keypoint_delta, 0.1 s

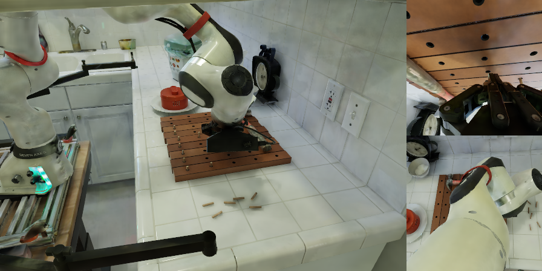R 54 452 740, -4 78 62, -100 0 -7, 4. Camera 500, 0 52 86, 100 0 0

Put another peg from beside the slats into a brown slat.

R505503502495502497504502497
